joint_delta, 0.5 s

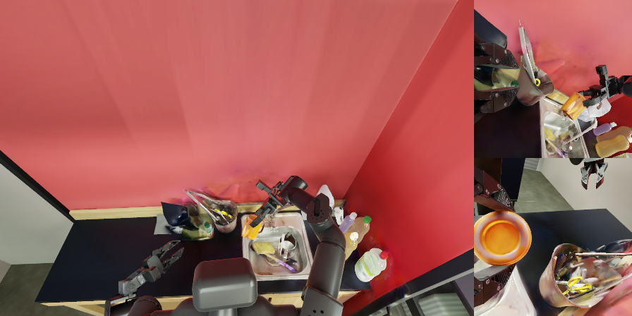R joints -95 -30 123 -58 -80 27 73, 475 -112 202, -35 67 -65, 77 -19 -61, 83. L joints 30 5 32 -129 -12 -19 -66, 344 235 260, 72 -61 -33, -66 -45 -60, 32. Camera -65 -53 1286, 68 0 -73, -3 -100 -3

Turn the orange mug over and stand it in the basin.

R499403457398225769469479 L403684359599546177533498
